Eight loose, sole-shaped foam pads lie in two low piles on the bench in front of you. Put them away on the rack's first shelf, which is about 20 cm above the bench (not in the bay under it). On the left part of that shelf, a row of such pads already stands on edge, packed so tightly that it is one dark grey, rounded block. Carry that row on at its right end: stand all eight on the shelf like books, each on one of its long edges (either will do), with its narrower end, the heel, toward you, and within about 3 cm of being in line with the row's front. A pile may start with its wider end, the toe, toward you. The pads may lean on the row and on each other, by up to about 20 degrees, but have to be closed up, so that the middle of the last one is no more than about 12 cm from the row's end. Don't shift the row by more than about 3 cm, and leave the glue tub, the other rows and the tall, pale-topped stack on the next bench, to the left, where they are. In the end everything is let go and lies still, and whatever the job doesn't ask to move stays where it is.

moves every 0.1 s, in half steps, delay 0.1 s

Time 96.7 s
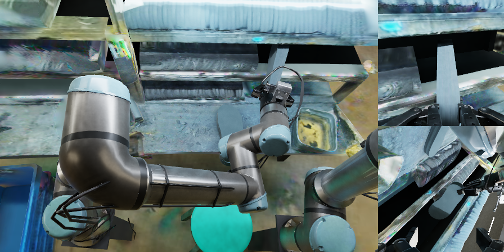C563 R639671325441502580444427460088 L575668378523543587597501474027

L503524668499438465490
L485530638502442476490
L480528594504456484490
L479524562505470491490
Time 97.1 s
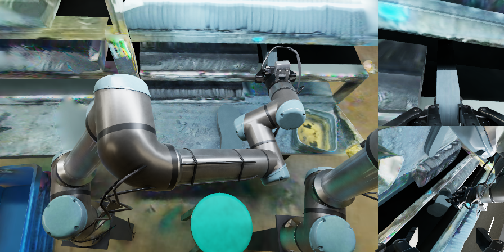C563 R639671325441502580444427460088 L576671399508542590599484499027

L484518537503482495490
L489512519503490499490
L493508512
L496504507
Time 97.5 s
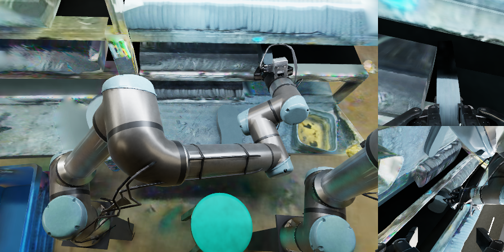C563 R639671325441502580444427460088 L575673405501541591598481508027

L497504505
L498502503
L498502503
L498502503
L498502503
L498502503
L498502503
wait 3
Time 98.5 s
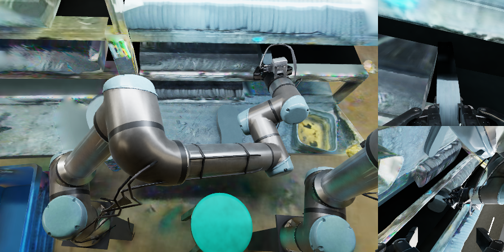C563 R639671325441502580444427460088 L574673405499540592598482509027

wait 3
L501500498500500500522
L501500498500500500522
L501500498500500500522
L501500498500500500522
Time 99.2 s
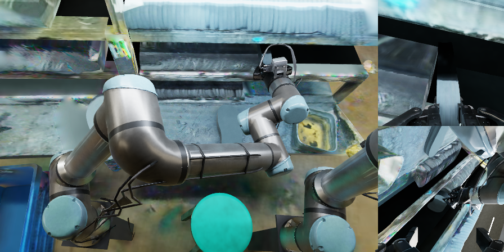C563 R639671325441502580444427460088 L574673406499540592598482509029

L501496487498500499517
L503492474
L501484425498500495500
L498474380498502492500
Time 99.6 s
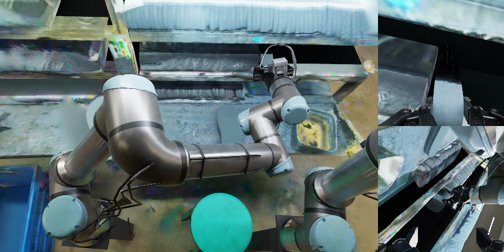C563 R639671325441502580444427460088 L574673404499541591598481509048

L478502346492506473540
L457532325487510458540
L432568330483514440540
L414594338478516428540
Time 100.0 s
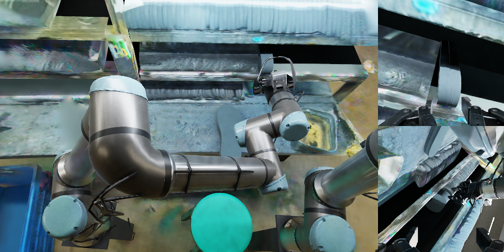C563 R639671325441502580444427460088 L572673388505543590596473508054

L398608345477520421528
L388614348475522417514
L380610346477522418500
L374606343477522418500
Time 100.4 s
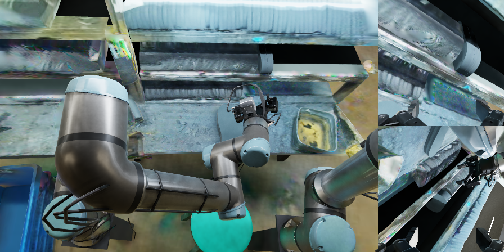C563 R639671325441502580444427460088 L561686369526546585583445505088

L375602337478520419500
L376598333477518421500
L381596327476516423500
L385596324476514425500
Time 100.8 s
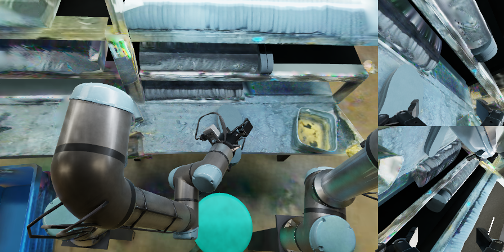C563 R639671325441502580444427460088 L547699349548541578560420505088

L396594328474512428500
L409590335473512430500
L430576367475510443500
L448562396480508454500
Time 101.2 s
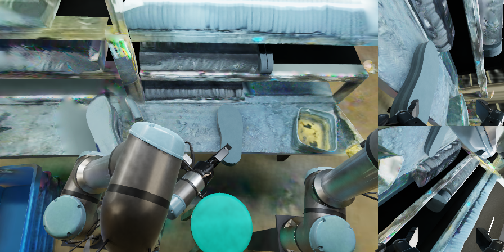C563 R639671325441502580444427460088 L535711328563531571534407511088

L466540433486506472500
L480524462491504483500
L488512480496502491500
L494506490
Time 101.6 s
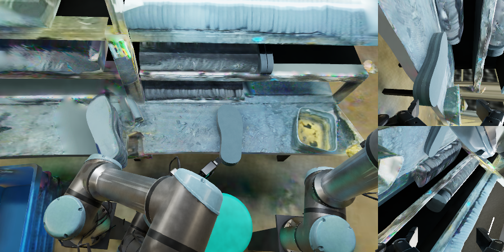C563 R639671325441502580444427460088 L530717318569526568520404517088

L497502496
hold
hold
hold
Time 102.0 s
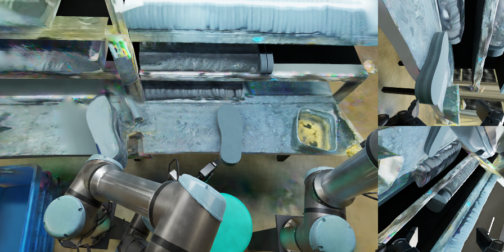C563 R639671325441502580444427460088 L530718317569526567518403518088

hold
L506514506505500496500
L512526511508500490500
L525558525518500480486
L536584538527500472486
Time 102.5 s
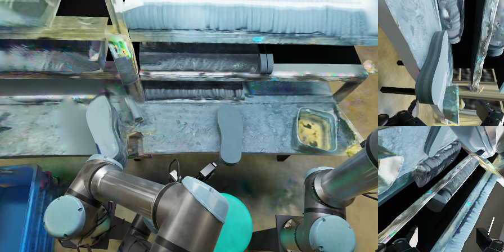C563 R639671325441502580444427460088 L531720318570522568516403516088

L547592551531500469480
L555592562530500471480
L555570565522500478491
L555546565515500485494
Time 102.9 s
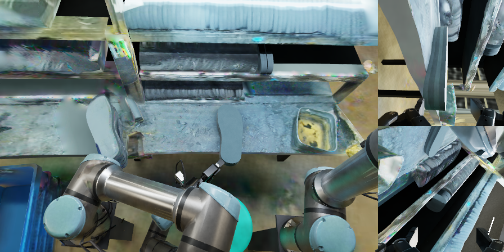C563 R639671325441502580444427460088 L537729323572507569505400505072

L546524553509500491460
L537512541505500496460
L526506528504500497460
L516502516501500498460
